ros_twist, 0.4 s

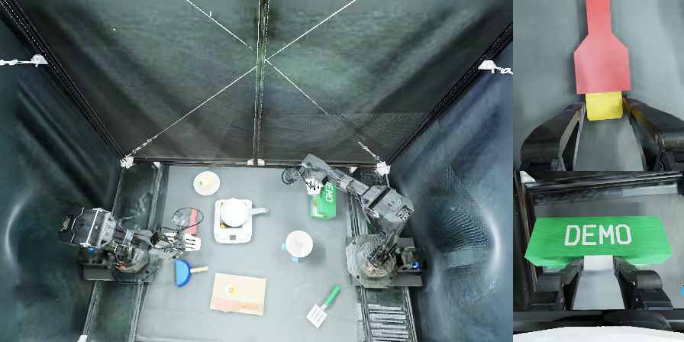R 283 -271 110, -3 -35 -94, -99 11 0, 40. L 86 270 10, 47 -7 -88, -13 -99 1, 35. Camera -206 16 1263, 43 -2 -90, 2 -100 3

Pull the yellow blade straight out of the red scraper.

right_twist: {linear: {x: -0.007, y: -0.058, z: 0.029}, angular: {x: 0.69, y: -0.07, z: 0.02}}
right_gripper: {position: 0.000}
left_twist: {linear: {x: 0.000, y: 0.000, z: 0.000}, angular: {x: 0.00, y: 0.00, z: 0.00}}
left_gripper: {position: 0.000}
